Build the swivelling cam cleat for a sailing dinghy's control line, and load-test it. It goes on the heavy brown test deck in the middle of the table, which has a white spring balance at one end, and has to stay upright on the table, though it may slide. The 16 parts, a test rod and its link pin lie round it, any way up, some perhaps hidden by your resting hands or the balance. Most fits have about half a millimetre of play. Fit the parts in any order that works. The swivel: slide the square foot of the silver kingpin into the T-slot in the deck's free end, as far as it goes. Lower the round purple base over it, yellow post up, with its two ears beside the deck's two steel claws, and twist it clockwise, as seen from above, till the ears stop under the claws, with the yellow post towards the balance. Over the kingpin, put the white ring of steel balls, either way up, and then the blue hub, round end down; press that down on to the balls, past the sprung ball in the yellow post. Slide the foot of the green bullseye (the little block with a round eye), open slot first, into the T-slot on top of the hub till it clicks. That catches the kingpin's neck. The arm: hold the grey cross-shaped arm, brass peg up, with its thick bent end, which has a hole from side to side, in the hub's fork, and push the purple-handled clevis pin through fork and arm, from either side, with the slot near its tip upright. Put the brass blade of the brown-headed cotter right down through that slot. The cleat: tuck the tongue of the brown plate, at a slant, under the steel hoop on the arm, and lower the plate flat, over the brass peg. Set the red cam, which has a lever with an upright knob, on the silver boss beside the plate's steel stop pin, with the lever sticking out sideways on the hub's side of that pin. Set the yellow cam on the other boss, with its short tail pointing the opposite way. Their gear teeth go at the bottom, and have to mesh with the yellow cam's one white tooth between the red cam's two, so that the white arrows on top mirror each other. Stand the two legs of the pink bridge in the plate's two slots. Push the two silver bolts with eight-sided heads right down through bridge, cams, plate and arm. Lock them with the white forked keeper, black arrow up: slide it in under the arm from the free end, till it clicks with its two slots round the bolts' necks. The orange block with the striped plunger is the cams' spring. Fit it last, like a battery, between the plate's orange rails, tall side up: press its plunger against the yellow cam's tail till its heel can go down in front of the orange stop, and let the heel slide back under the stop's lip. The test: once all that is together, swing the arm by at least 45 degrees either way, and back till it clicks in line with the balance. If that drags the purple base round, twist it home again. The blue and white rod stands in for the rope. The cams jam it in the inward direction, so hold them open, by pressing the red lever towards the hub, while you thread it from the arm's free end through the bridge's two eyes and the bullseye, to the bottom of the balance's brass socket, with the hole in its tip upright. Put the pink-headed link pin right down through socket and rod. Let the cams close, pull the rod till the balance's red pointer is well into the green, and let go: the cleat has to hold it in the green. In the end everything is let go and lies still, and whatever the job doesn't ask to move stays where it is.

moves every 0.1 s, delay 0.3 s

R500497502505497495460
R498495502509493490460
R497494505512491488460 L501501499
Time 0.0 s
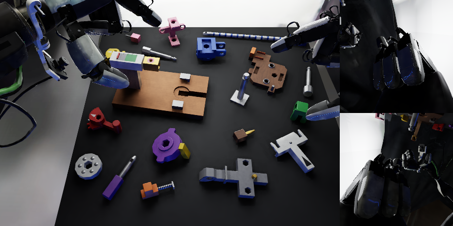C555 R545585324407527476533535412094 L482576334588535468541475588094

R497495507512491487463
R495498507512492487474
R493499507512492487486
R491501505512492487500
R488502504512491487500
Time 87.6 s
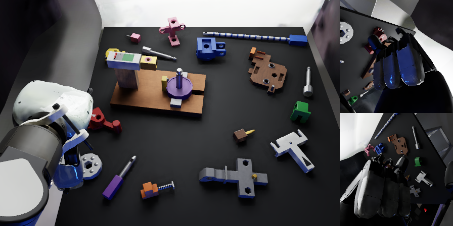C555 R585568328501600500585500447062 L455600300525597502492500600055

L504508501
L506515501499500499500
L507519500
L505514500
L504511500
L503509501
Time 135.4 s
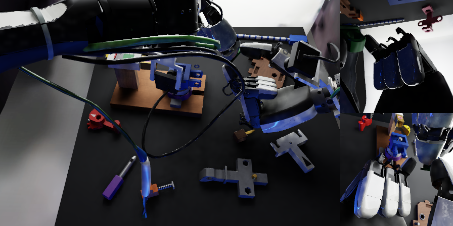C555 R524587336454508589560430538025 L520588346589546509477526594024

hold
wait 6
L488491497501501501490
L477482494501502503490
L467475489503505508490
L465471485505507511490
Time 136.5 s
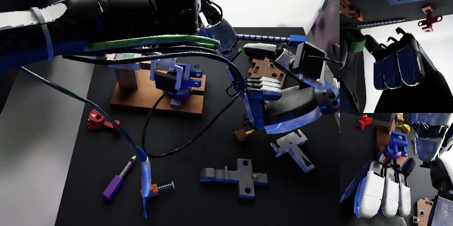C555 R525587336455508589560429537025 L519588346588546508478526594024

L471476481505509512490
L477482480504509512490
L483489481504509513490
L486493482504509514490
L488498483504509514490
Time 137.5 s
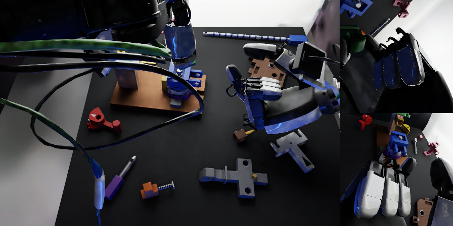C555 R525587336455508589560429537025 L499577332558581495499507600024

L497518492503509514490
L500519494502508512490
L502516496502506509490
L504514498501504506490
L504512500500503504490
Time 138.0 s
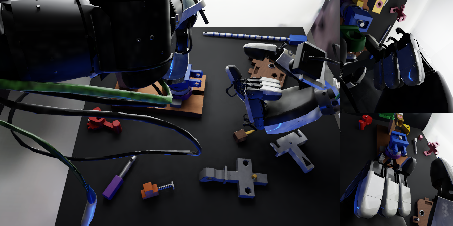C555 R525587336455508589560429537025 L495583328536593495512501599024

L503510501500502502490
L502509502500502502490
L502509502
L503509502500502502490
L503508502501502502490
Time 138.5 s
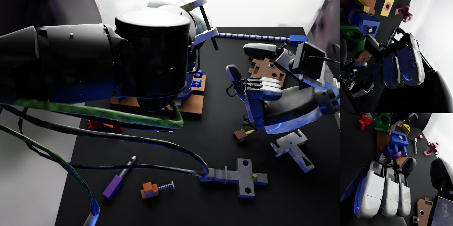C555 R525587336455508589560429537025 L497588328530595495517500599024

L503506500
L502503499
L502501499
hold
hold
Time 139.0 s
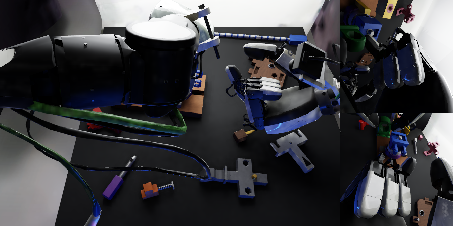C555 R525587336455508589560429537025 L497590329527596495518500598024

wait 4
L500502503
L500503505
L500503506
L501502504
L501500502
hold
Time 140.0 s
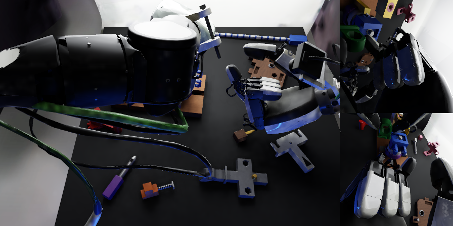C555 R525587336455508589560429537025 L498591330527596495519500598024

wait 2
L500499501
L500499502
L500500503
L501500503
L501501502
L501502502
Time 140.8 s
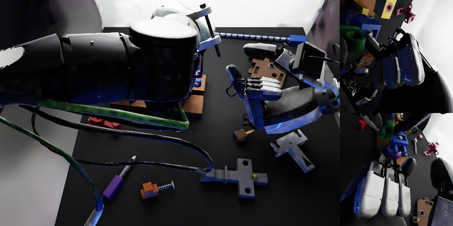C555 R525587336455508589560429537025 L498592331527596495519500598024

L501502502
L500501502
L500500502
L501499503
L501499503
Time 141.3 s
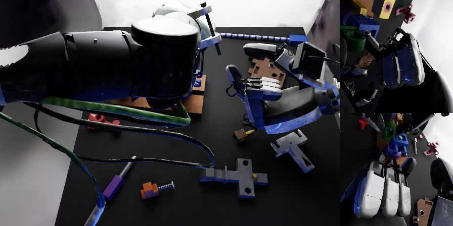C555 R525587336455508589560429537025 L498592332527596495519500598024

L501499503
L500500502
hold
hold
hold
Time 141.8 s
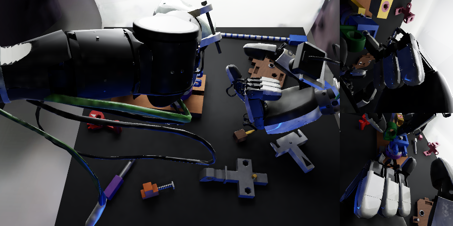C555 R525587336455508589560429537025 L498592333527596495519500598024

L501500502
L501500504500500501490
L501500504500500502490
L502499505500500503490
L501499503
hold
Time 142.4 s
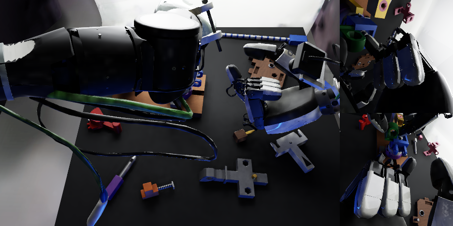C555 R525587336455508589560429537025 L498592334526596495519500598024

hold
hold
L500500500500500500518
L500500500500500500518
L500500500500500500514
L500500500500500500508
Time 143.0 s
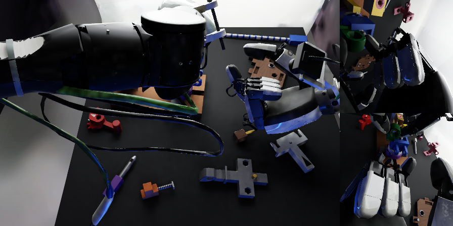C555 R525587336455508589560429537025 L499592335524597495519501598024

L500500500500500500506
L500500500500500500505
L500500500500500500505
L500500500500500500505
L500497499500500500505
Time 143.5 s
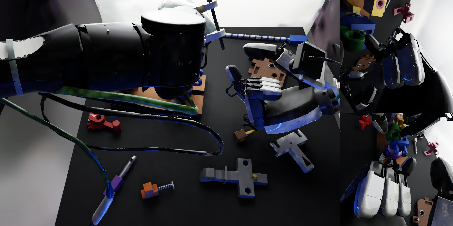C555 R525587336455508589560429537026 L499592335524597495519501598031

L500494498500500500505
L498485500
L495479501
L496484502
L497493501
L498499500
hold
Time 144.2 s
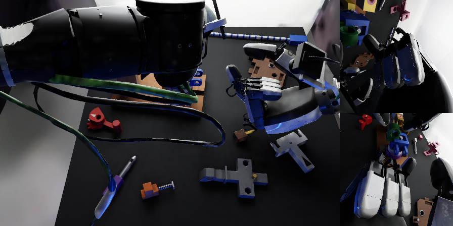C555 R525587336455508589560429537026 L498587335524597495519501598031

hold
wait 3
L499493502498500500539
L498487505495500500538
L498484512492499500530
L497485518490499501517
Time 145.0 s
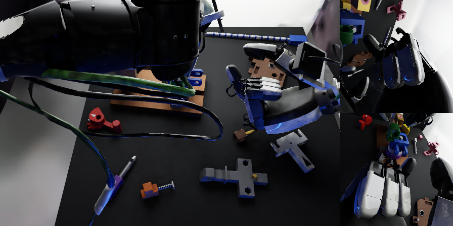C555 R525587336455508589560429537026 L497586335524597494519501598036

L499492518489498501511
L503498516490499499508
L505500512493499499506
L504503507496499499505
L504505504497500500500
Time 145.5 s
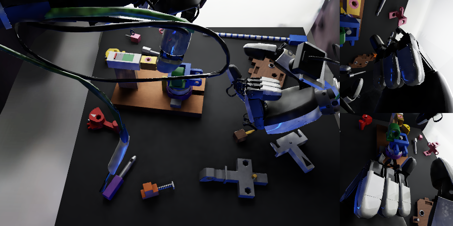C555 R525587336455508589560429537026 L495582340520595476519520596065

L503507502497500500500
L503508502497500500500
L502507501
L502505500
L502502500
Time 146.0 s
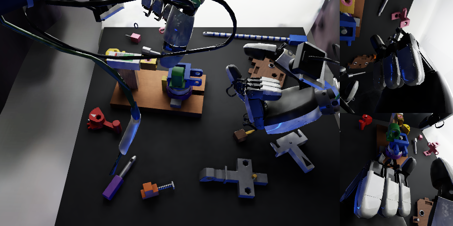C555 R525587336455508589560429537026 L496583342521593471519525595066

hold
hold
L504511497500498500500
L506520493
L505519492499499501500
L505516493499499501500
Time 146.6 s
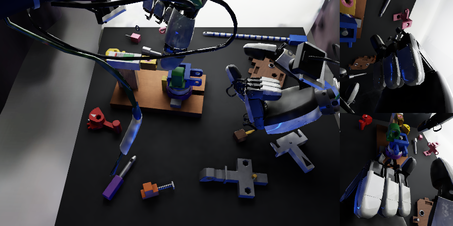C555 R525587336455508589560429537026 L497585342522593471517525595066

L504513495
L504510496
L502510496
L503508497
L502506498
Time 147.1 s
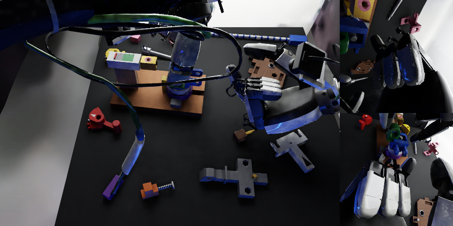C555 R525587336455508589560429537026 L498592340522593471515526595066

L502503499500500500484
L501501500501500500484
L501500500501500500489
L500500500500500500495
hold
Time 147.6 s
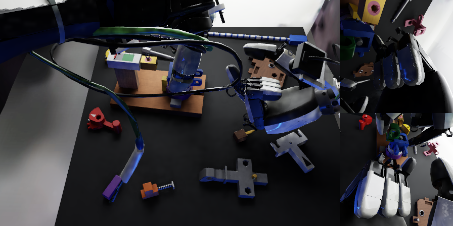C555 R525587336455508589560429537026 L499595339522593471515526595062

hold
hold
L500499503497500501480
L500499506493500501480
L502500505493499500486
